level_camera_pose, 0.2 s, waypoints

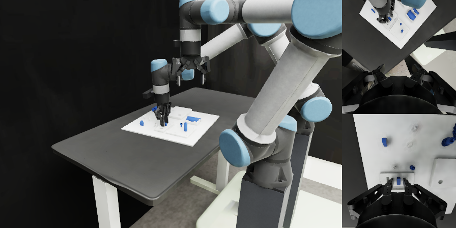R -34 490 1148, 8 100 2, 46 -6 89, 31. L 74 239 931, 3 100 -3, 98 -2 22, 85. Camera 527, 0 37 93, 100 0 0
R492622537508600502546494589031 L519560483503600497598498522085

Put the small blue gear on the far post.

R492619538508600502545494589032
